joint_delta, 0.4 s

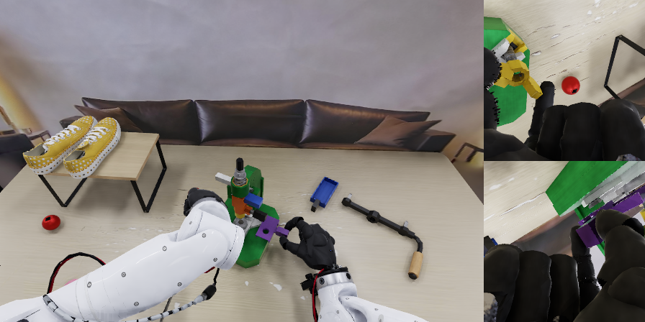R joints -68 -48 11 -81 -1 2 -64, 451 -119 75, 44 86 -25, -89 46 0, 14, tips -37 -137 192, -18 -152 190, -42 -128 96, -29 -131 86, -8 -124 83. L joints 60 -69 -29 -97 99 39 -70, 461 85 99, 0 -1 -100, 92 38 0, 46, tips -26 120 204, -17 176 191, -28 134 93, -16 135 89, 2 128 78. Camera 83 -17 686, 72 1 -69, 1 -100 -1

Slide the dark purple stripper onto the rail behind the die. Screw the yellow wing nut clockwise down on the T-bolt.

R500500500500500500500486t500500500r500500500 L508497500514497506519454t500500500i500500500m500500500r500500500
